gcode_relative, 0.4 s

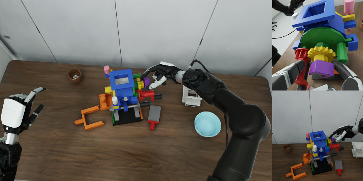R 530 -57 206, -48 74 -48, 88 36 -32, 50, tips -9 122 183, -7 190 178, -16 123 108, -30 128 112, -51 130 118. L 406 320 247, 66 -46 -59, 54 -27 80, 69, tips 53 117 170, 49 206 163, 39 129 100, 54 131 101, 76 130 103. Camera 102 -56 1005, 44 4 -90, 8 -100 0

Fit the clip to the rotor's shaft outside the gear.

T1 G91 G1 X7.1 Y-11.6 Z12.2 A0.0 B0.0 C0.0 S57.5
T2 G91 G1 X0.0 Y0.0 Z0.0 A0.0 B0.0 C0.0 S73.8
